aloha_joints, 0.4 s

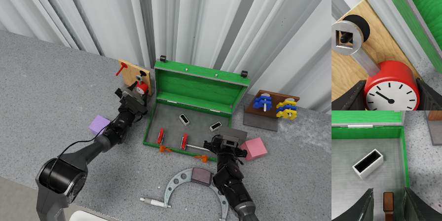R joints 28 107 -76 -48 29 67, 469 -117 54, 73 3 -68, 5 -100 0, 31. L joints -9 120 -68 -1 -41 33, 569 243 89, 99 -12 -9, -15 -81 -57, 52. Camera 156 12 807, 43 13 -89, 29 -96 0
[-0.149, 2.095, -1.191, -0.020, -0.716, 0.572, 0.52, 0.494, 1.862, -1.332, -0.845, 0.500, 1.171, 0.31]

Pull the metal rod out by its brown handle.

[-0.158, 2.114, -1.223, -0.046, -0.702, 0.591, 0.74, 0.494, 1.862, -1.332, -0.845, 0.500, 1.171, 0.34]
